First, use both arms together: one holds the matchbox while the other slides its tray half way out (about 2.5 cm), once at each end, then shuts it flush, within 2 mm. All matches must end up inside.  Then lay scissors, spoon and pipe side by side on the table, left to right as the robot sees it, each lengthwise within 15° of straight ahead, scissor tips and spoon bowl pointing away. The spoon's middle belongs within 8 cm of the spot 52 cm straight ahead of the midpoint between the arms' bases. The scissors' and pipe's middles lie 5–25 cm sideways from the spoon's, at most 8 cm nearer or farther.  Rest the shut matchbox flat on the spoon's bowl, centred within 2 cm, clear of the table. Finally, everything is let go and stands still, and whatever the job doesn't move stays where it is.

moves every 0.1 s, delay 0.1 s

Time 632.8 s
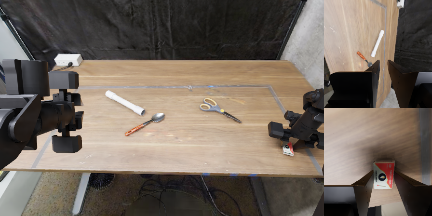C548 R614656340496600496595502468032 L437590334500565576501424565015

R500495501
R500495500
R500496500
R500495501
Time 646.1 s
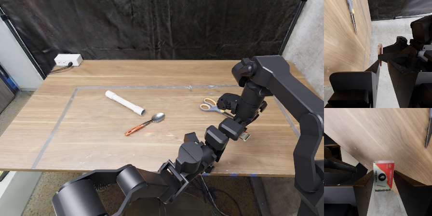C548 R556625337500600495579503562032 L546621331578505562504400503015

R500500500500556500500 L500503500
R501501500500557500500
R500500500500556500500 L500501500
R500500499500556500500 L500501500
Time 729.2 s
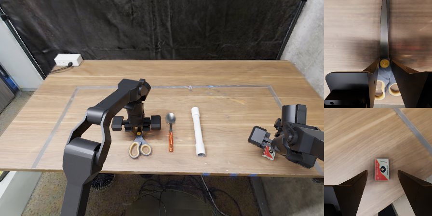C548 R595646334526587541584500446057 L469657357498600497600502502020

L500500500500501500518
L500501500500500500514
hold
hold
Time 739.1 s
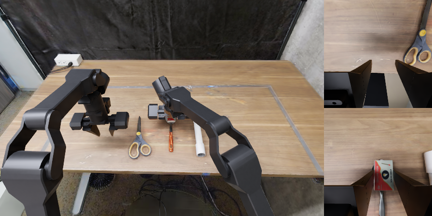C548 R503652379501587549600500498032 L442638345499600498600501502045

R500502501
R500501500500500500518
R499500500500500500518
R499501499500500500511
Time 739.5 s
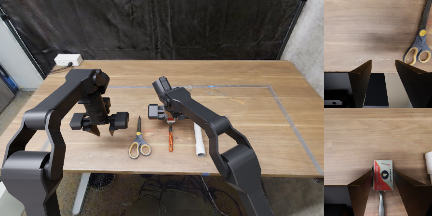C548 R503653379501587549600500498046 L442638345499600498600501502045

hold
hold
hold
hold
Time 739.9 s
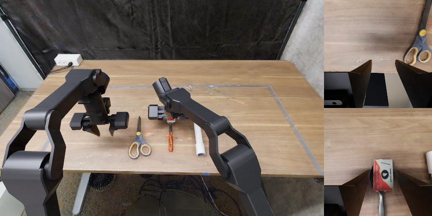C548 R503653379501587548600500498050 L442638345499600498600501502045

R501494499
R500488497
R500484496
R499490497
R500490498500500500507
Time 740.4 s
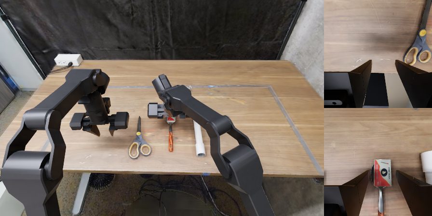C548 R502649378501587549600500499050 L442638345499600498600501502045

R499488497500500499507
R500490497
R500496499
hold
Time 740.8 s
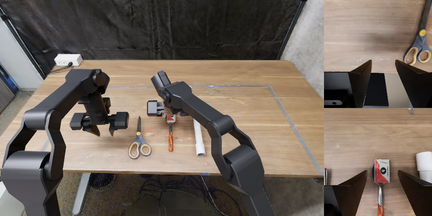C548 R502645377502587549600499499058 L442638345499600498600501502045

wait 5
R505499501
R518496501
R533492500499500500500
R549488498
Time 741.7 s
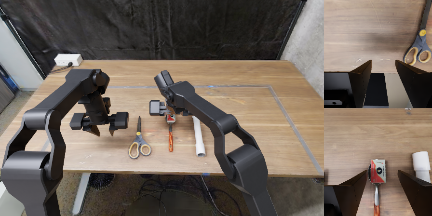C548 R509644378502588548600499498057 L442638345499600498600501502045

R561487493
R567486487499500500500
R569488480
R567490474
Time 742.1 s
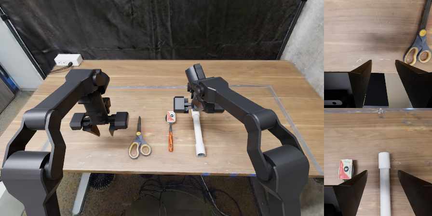C548 R535638373501588547600500497057 L442638345499600498600501502045

R561493469
R554495468501499500500
R543498470
R531500476
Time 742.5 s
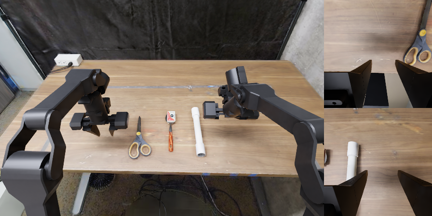C548 R555635363501588548600501497057 L442638345499600498600501502045

R517500485
R506500493
hold
hold
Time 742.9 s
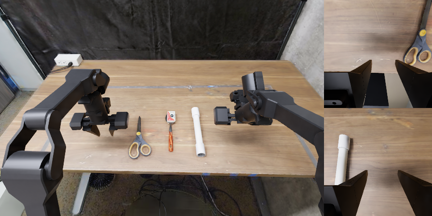C548 R562635358500588548600501498057 L442638345499600498600501502045

hold
hold
hold
hold
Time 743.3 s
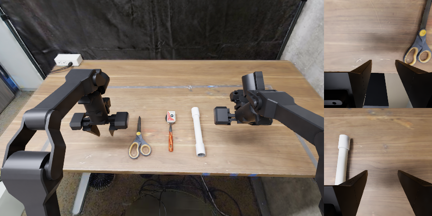C548 R562635358500588548600501498057 L442638345499600498600501502045

hold
hold
hold
hold
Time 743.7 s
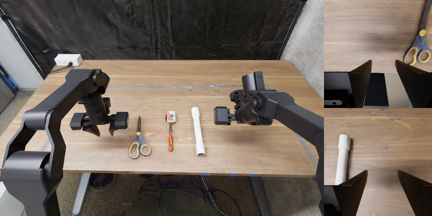C548 R562635358500588548600501498057 L442638345499600498600501502045

hold
hold
hold
hold
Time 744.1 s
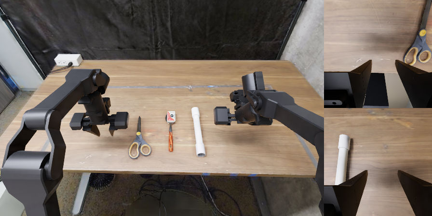C548 R562635358500588548600501498057 L442638345499600498600501502045

done
